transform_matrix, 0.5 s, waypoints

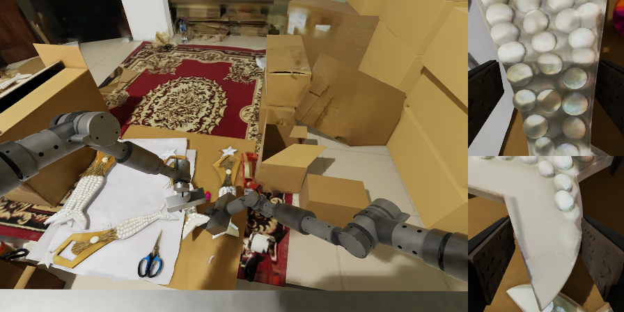R 528 113 79, 13 60 -79, 96 -26 -4, 46. L 597 195 77, 31 10 -94, 33 -95 1, 65. Base. Camera 83 1 955, 69 -1 -73, 0 -100 1
right matrix: 0.229 0.965 0.128 0.528 0.759 -0.260 0.597 0.113 0.609 -0.039 -0.792 0.079; gripper: 0.046
left matrix: 0.892 0.325 0.314 0.597 0.310 -0.946 0.098 0.195 0.329 0.010 -0.944 0.077; gripper: 0.065
base: 0.000 0.000 0.000

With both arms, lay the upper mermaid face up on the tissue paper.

right matrix: 0.246 0.962 0.115 0.529 0.760 -0.265 0.594 0.114 0.602 -0.059 -0.796 0.072; gripper: 0.000
left matrix: 0.899 0.327 0.291 0.597 0.314 -0.945 0.091 0.195 0.305 0.010 -0.952 0.066; gripper: 0.023
